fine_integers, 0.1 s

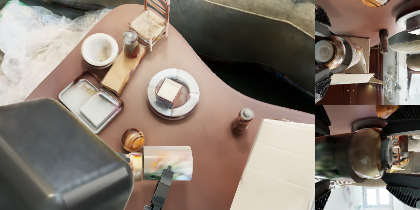R 266 -55 139, 98 17 -3, 5 -7 100, 81. L 223 42 143, 50 -86 -9, 4 -8 100, 58. Camera 86 -119 1135, 30 16 -94, 48 -88 0
26555,-5455,13890,12051,13329,13729,8072,22338,4177,14301,16198,4328,3978,5814

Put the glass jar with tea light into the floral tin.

26550,-5474,13873,12060,13329,13744,6502,22767,3259,14196,16176,4303,3952,4095
